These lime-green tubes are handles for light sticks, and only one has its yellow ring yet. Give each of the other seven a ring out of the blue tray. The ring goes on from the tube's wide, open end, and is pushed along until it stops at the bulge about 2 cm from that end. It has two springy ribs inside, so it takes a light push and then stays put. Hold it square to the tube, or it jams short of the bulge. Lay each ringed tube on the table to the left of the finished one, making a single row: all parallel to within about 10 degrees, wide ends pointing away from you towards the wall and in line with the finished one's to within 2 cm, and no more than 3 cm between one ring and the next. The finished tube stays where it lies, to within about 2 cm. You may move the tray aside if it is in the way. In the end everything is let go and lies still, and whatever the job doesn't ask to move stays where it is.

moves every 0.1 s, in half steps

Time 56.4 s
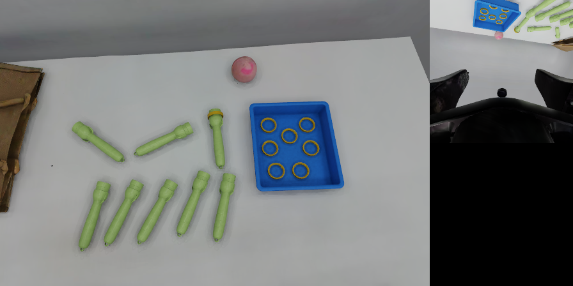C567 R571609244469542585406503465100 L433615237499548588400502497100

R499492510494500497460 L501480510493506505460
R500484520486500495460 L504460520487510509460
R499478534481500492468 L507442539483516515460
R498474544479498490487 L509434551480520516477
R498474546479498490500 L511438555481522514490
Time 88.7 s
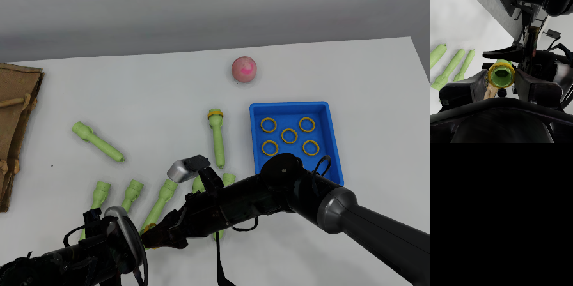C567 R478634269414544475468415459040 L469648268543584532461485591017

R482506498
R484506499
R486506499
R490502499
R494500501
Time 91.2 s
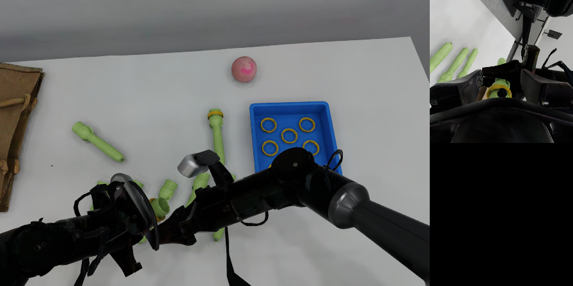C567 R483634271415546475466416458055 L473644279543585531450494586017

R539512510503494486500 L513514555476476500490
R537514513505492484500 L511516561476474502490
R533518515508492483500 L512522565474472502490
R527516514507492485500 L509522555478474502490
R531524517506492482500 L507528557478472504490
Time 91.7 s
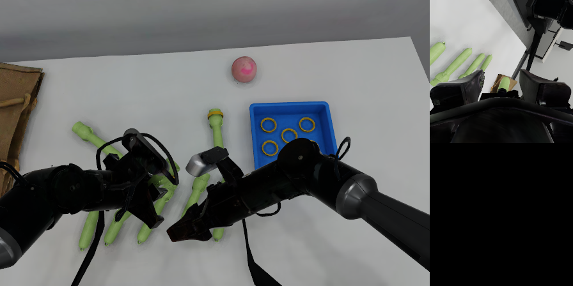C567 R489639273422557473459422452053 L477646293539588526435507576017

R534530523506494480500 L506532565477468506490
R530524521504496482500 L503530553479472506490
R532526523506496482500 L499534554481468506490
R538530525508494479500 L499538560479466508490
R532524523506496482500 L498534548483472507490
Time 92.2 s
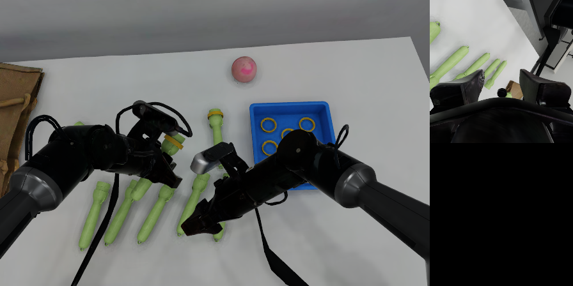C567 R495645277432568473452430447053 L480650306532592522420514558017

R536526525506496480500 L496538550485468509490
R541530530508496479500 L497544556485464511490
R532522525505498484500 L494536542487472509490
R538524529506498482500 L492542543487468509490
R543526534508498479500 L491548551487464509490
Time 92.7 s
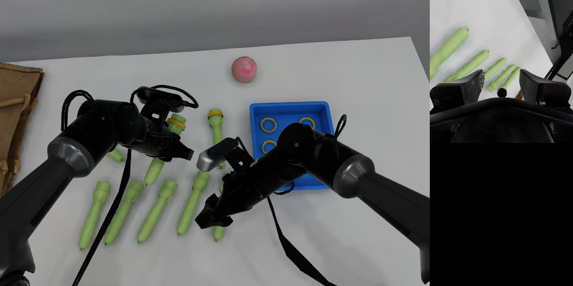C567 R501651281441577474446439442053 L481656317524595521409514538017

R553530541510498473500 L490554561489454511490
R558532545511498471500 L486560561491450513490
R560532548511500471500 L483562557493450513490
R562530548510500473500 L483562555493450513490
R562528548512500473500 L482570549493454513490
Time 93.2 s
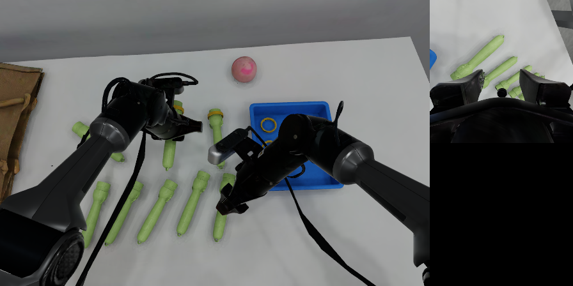C567 R512657289457588479438455436053 L481667330510597521401509504017

R562524550512500473500 L480578542493456513490
R545516538510502481500 L482562526495470512490
R547514540510502481500 L483548511493482511490
R554516547512502477500 L486538503491492509490
R563516556514502473500 L488534503493496507490
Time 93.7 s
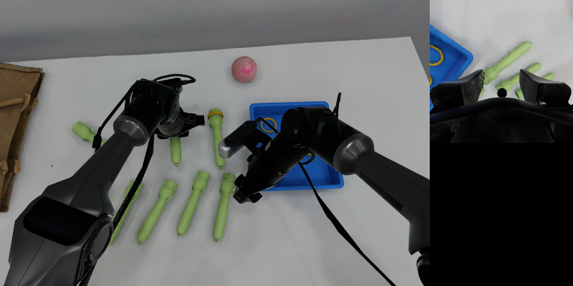C567 R521662296471595485434469432053 L480677334502598518401504488017

R567516558515504471500 L488538501497498506490
R569514558515504471500 L488536499497498506490
R569512558514504473500 L488532501495500506490
R569510558516504473500 L490528501497500506490
R565508554514504475500 L488524501
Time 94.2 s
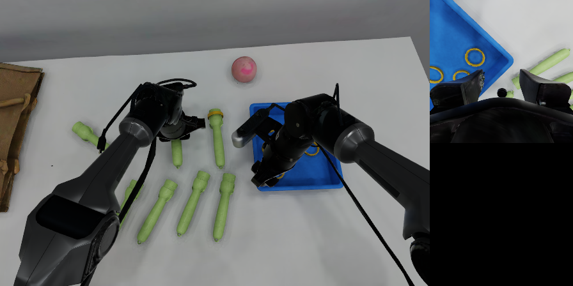C567 R534665306489599494430488429053 L480682334501599516401503487017

R550504545512504481500 L488518499
R541510538511504485500 L488514499
R533516533509504489500 L488512501
R530518529509504491500 L488512501
R526514528509504493500 L488512501
